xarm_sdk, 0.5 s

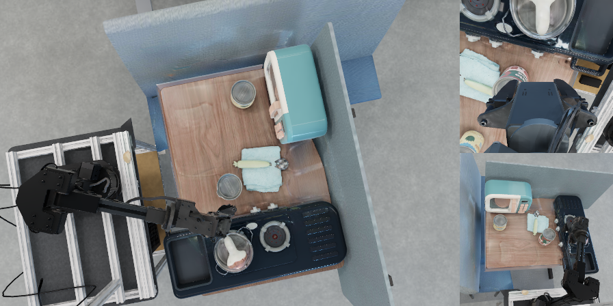R 298 -117 159, 1 -3 -100, -95 -30 0, 46. Camera 344 -18 964, 1 5 -100, 99 -16 0
arm.set_servo_cartesian([298.2, -117.0, 159.4, -179.8, -1.8, -72.5])
arm.set_gripper_position(778)

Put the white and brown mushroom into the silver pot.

arm.set_servo_cartesian([296.6, -115.7, 161.5, -179.7, -1.7, -72.5])
arm.set_gripper_position(789)
